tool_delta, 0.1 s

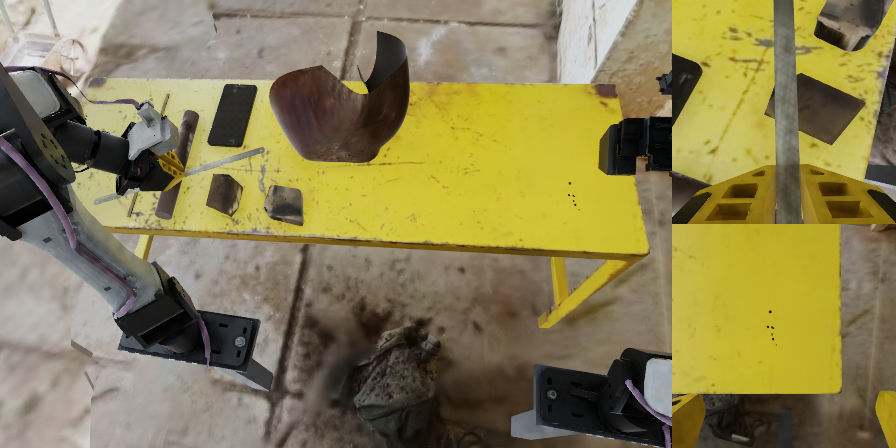R 356 536 341, 3 90 44, 100 1 -9, 90. L -327 646 427, 64 76 13, 25 -5 -97, 11. Camera 728, -8 89 44, 100 9 0

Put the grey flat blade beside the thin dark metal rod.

R500500500500500500501 L486470470518500489489
